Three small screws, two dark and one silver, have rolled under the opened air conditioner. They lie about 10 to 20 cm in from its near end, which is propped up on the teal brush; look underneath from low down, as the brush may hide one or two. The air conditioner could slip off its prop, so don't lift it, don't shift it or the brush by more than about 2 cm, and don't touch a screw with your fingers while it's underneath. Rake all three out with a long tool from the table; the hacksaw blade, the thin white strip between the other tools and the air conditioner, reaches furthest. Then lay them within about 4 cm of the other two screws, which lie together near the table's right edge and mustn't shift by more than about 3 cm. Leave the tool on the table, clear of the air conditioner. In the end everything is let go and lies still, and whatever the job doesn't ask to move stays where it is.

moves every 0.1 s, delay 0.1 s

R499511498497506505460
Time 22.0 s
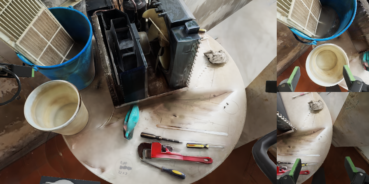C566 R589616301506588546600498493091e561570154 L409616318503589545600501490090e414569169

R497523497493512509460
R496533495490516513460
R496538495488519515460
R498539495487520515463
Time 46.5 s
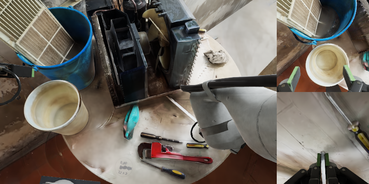C566 R558703300481596519431501427011e562546237 L409616318503589545600501490090e414569169

R523501503499473500490
R524501503499473500490
R524501503499473500490
R524501504499473500490
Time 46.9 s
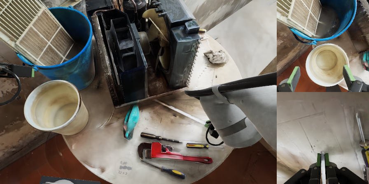C566 R565704300478597512454501411011e565545237 L409616318503589545600501490090e414569169

R523501507499473500490
R524501509500473500490
R525503509499473500490
R519507508499481499490
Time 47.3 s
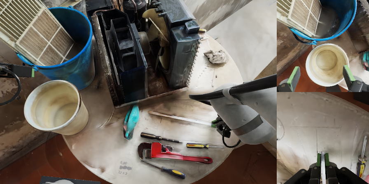C566 R571703300476597506480501402011e568545237 L409616318503589545600501490090e414569169

R513512507499489499490
R508513506498495499490
R505513505498497499490
R504510506498499500519
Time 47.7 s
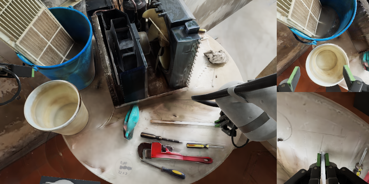C566 R574704300475597503492501400011e569546239 L409616318503589545600501490090e414569169

R504508507499499500519
R503506508499500500519
R503506508499500500510
R503505506
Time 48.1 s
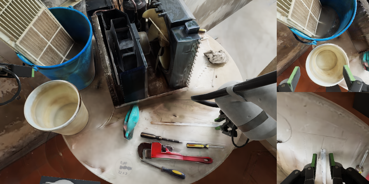C566 R574705301476597502494501400030e569547241 L409616318503589545600501490090e414569169

R502504504
R502503502
hold
hold
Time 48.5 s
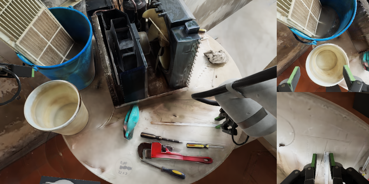C566 R575707302476597501493499400030e569547244 L409616318503589545600501490090e414569169

R498498499
R498498499
R498498499
R498498499
R498489499
R498480499
R497478512501493496500
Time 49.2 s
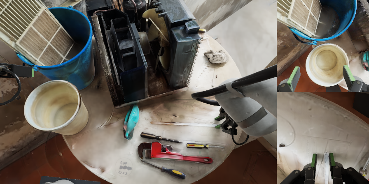C566 R575707302475597501494499400030e569547244 L409616318503589545600501490090e414569169

R495479525502486493500
R492483535502481490500
R491487542502478489500
R492491545501477488500
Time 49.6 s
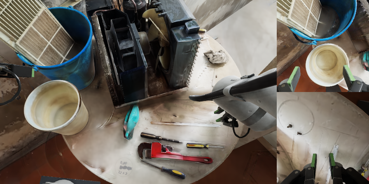C566 R574701309481598501509502400030e569546240 L409616318503589545600501490090e414569169

R494494545501477488500
R497499533500484490500
R498502530500486491500
R499502526499487491500
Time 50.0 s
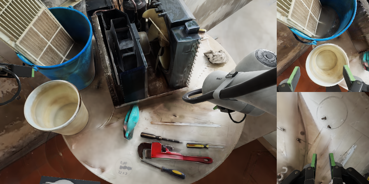C566 R571697321491600501530503405030e567547243 L409616318503589545600501490090e414569169

R499501526500487491500
R499501523500489493500
R500491516499493495500
R501481509499497496500
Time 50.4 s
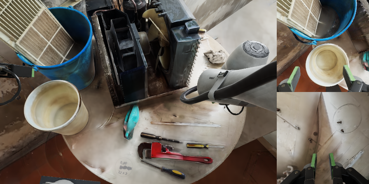C566 R570697327497600501542502409030e566548246 L409616318503589545600501490090e414569169

R502482505499499497500
R502486502
R501491499
R500495498
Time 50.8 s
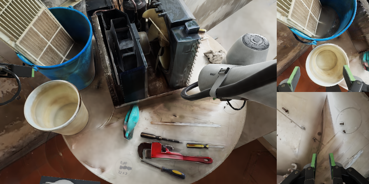C566 R571693330498600500544501410030e566548245 L409616318503589545600501490090e414569169

R500497498
R500497499
R500497499
R499498499
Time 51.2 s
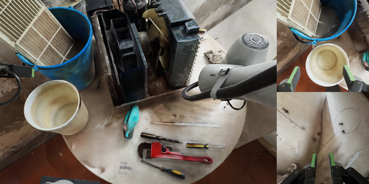C566 R571692329499600500544500410030e566548245 L409616318503589545600501490090e414569169

hold
hold
hold
hold
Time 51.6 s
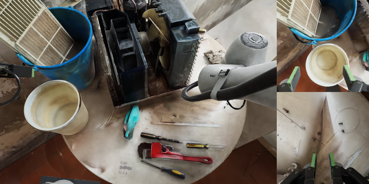C566 R571692329500600500544500410030e566548244 L409616318503589545600501490090e414569169

hold
R501505502501492499500
R502509505501485499500
R502513509502478499500
R502517513503475498500
R503521516504473498500
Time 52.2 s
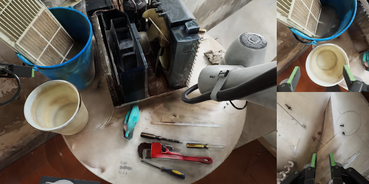C566 R571692329500600499555499416030e566548245 L409616318503589545600501490090e414569169

R503523518504473498500
R504523519504473498500
R506523520504473498500
R506522522504473498500
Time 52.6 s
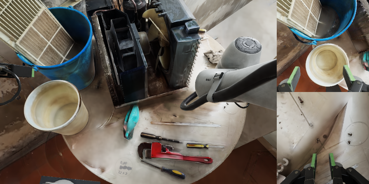C566 R571697331502600502574500433030e565549248 L409616318503589545600501490090e414569169

R506522522504473498500
R505518519503480498500
R505518516503487499500
R504517514502493499500
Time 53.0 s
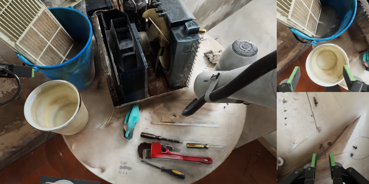C566 R572701333503600504587499451030e565551253 L409616318503589545600501490090e414569169

R504517513502496500500
R503515512502497500500
R503515512503497500500
R503515511503498500500
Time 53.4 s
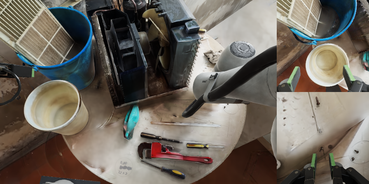C566 R572703334503600503589499454030e564553255 L409616318503589545600501490090e414569169

R503514511503498500500
R503513511502498501500
R502512511502498501500
R502511511502498501500
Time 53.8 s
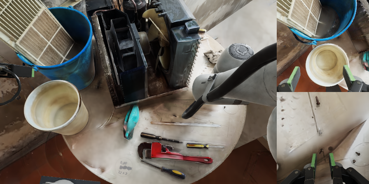C566 R572705334504600504589498454030e564554257 L409616318503589545600501490090e414569169

R502509511503499501500
R502509511503499501500
R502508510503499501500
R502508510
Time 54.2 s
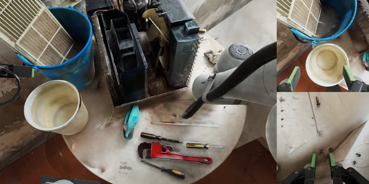C566 R572706334504600504589499455030e564554258 L409616318503589545600501490090e414569169

R501507508
R501506506
R500503504
R499501502
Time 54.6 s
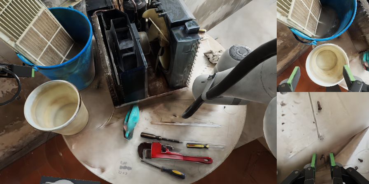C566 R573708336503600506590500455030e565555259 L409616318503589545600501490090e414569169

R500500500
hold
hold
hold
R500500499500500500470
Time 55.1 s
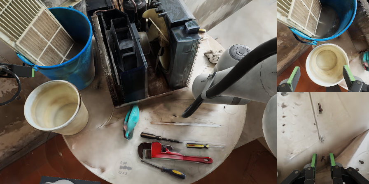C566 R573708337503600506590500456030e565556260 L409616318503589545600501490090e414569169

R500500499500500500470
R500500499500500500473
R501500498499500500484
R501486498499500500492
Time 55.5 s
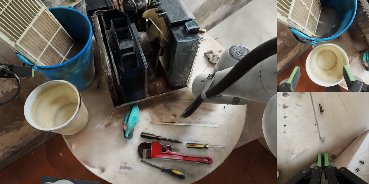C566 R573708337503600507590501456008e565556260 L409616318503589545600501490090e414569169

R501471498499500500492
R513470488499494500492
R524472478499488500492
R525478475499488499492
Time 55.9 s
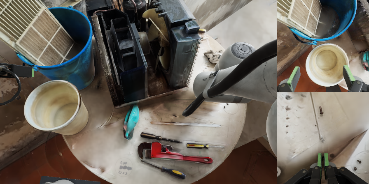C566 R574705338502600507591501458008e566554258 L409616318503589545600501490090e414569169

R530484467498486500492
R531486465498484500492
R525488470499486500492
R526487469500485500492
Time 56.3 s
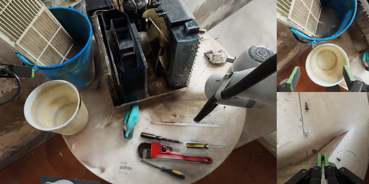C566 R584702331502600506596500471008e569552253 L409616318503589545600501490090e414569169

R527487468500483500492
R522488473501486500492
R514493481501491500492
R504499489501495500492
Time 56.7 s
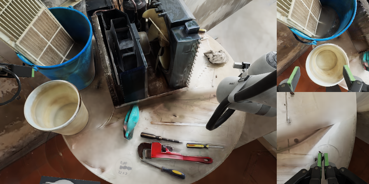C566 R592702324501600505599499486008e572550249 L409616318503589545600501490090e414569169

R498503494
R497506497
R497507498
R497507499
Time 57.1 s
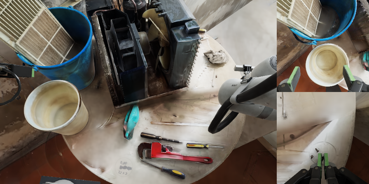C566 R593703322501600505599500489008e573550249 L409616318503589545600501490090e414569169

R498505499
R498503500
R499501500502500500514
R499499501502500500508
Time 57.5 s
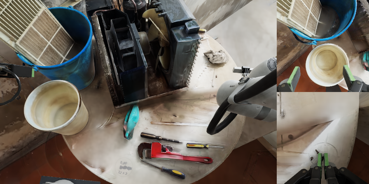C566 R593705322501600505599499489008e573551251 L409616318503589545600501490090e414569169

R499498500501500500508
R499498500
R498497500
R498497500
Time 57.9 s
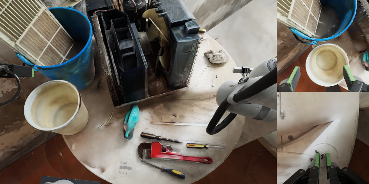C566 R593705322501600506599500489016e573551251 L409616318503589545600501490090e414569169

R499497500
R499498499
R499498499
R499498499
R499498499
R499498499
R499498499
hold
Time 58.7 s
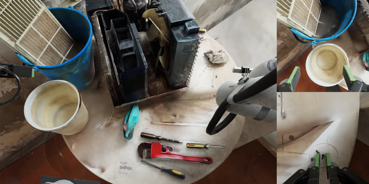C566 R593705322501600506599500489016e573551251 L409616318503589545600501490090e414569169

R500491499
R500484500
R492486512500499500516
R485491523499498500516
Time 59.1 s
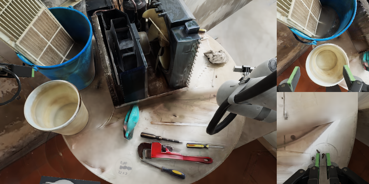C566 R593703323501600508599500489018e572550250 L409616318503589545600501490090e414569169

R481497528498497500513
R477502536497496500500
R476507541496496500500
R479510540496497500500
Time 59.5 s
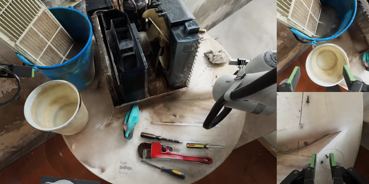C566 R587699330500599510600501492032e571550249 L409616318503589545600501490090e414569169

R481513540496497499500
R484514536496497499500
R486514533496497499500
R488513528496498499500
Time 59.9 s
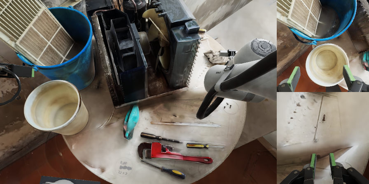C566 R581700340500599511600501496032e569553255 L409616318503589545600501490090e414569169

R491511524496498499500
R494510517495499499500
R497513511495499499500
R499516506496500499500
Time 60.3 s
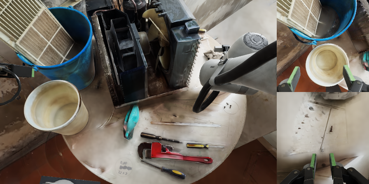C566 R578701346499599510600501497032e568555259 L409616318503589545600501490090e414569169

R500518504496500499500
R500516503496500499500
R500515505497500499500
R500515506
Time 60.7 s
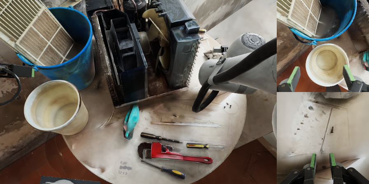C566 R578703346499600508600501497032e568556261 L409616318503589545600501490090e414569169

R500514506
R500514506
R500513506
R500512506
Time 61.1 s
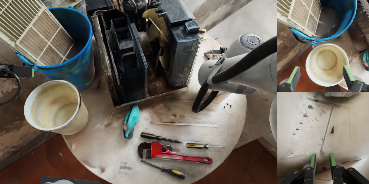C566 R578705345499600508600501498032e568557262 L409616318503589545600501490090e414569169

R500511507
R501510507
R501509507
R501509507
R501509507
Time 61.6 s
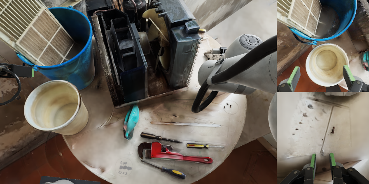C566 R578705345499600507600501498032e568557263 L409616318503589545600501490090e414569169

R501509506
R500507504
R500504503
hold
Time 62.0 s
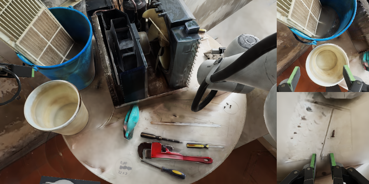C566 R578708347500600506600501497032e568559265 L409616318503589545600501490090e414569169

hold
R500499498
R500499498
R500499498
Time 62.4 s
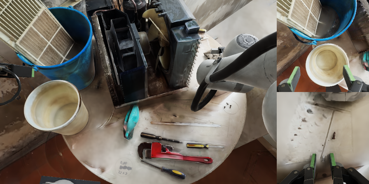C566 R578708348500600507600500497032e568559265 L409616318503589545600501490090e414569169

R500499498
R500499498500500500468
R500498498500500500468
R501498498500500500471
R502499497500500500482
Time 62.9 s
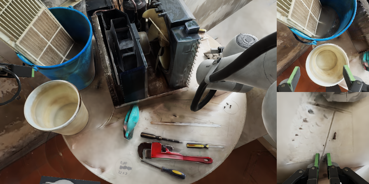C566 R577708348500600507600500498014e568559265 L409616318503589545600501490090e414569169

R502484497500500500492
R502470497500500500494
R504468482500500500494
R506471466499500500494
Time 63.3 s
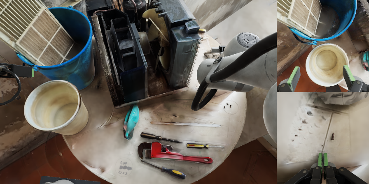C566 R578705349501600508600500497006e568558264 L409616318503589545600501490090e414569169

R505479460
R506484451
R506486449
R505488456
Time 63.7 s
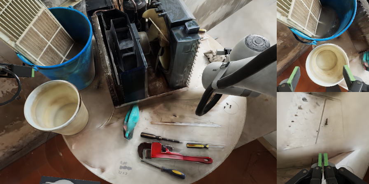C566 R581701340501600507600499497006e568553256 L409616318503589545600501490090e414569169

R507487455
R508487454
R508487460
R505495472
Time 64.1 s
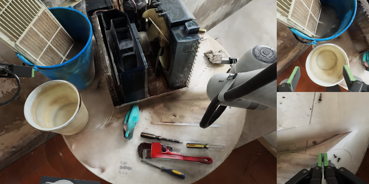C566 R583700328501600505600499496006e569550249 L409616318503589545600501490090e414569169

R503502484502498501494
R502508492
R502512496
R502513499
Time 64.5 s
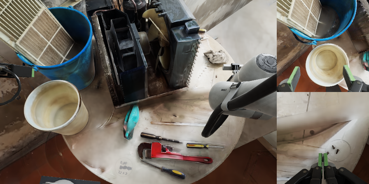C566 R583700322501600506600499496006e570548246 L409616318503589545600501490090e414569169

R502513500
R501511501
R501508502
R501505502501499501514
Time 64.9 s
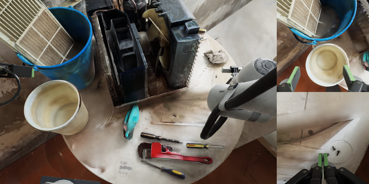C566 R583704321501600506600499497006e569549249 L409616318503589545600501490090e414569169

R501502503501499501510
R501501503501499501510
R501500503
R501500503
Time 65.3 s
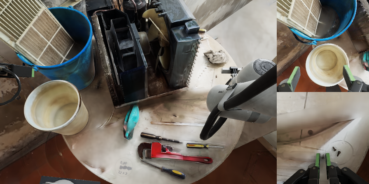C566 R583704321501600506600499497016e569550249 L409616318503589545600501490090e414569169

R501501503
R501501502
R501501502
hold
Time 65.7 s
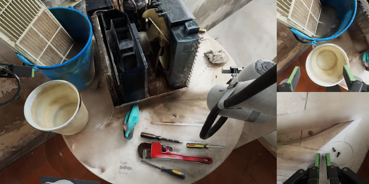C566 R584704322500600507600500498017e570550250 L409616318503589545600501490090e414569169

hold
hold
hold
hold
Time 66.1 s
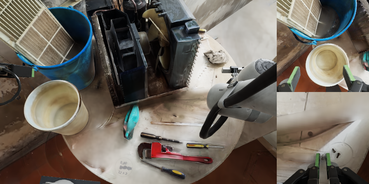C566 R584705322500600507600500498017e570550250 L409616318503589545600501490090e414569169

hold
R500491499
R500483499
R500484514500500500516
R500487527499500500516
R500491530498500500513
R499497537
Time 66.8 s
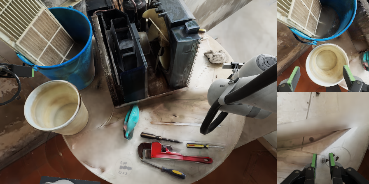C566 R584701327500600509600500498031e570550250 L409616318503589545600501490090e414569169

R499502540497500500500
R498505538497500500500
R497507541497501500500
R496507543497501500500
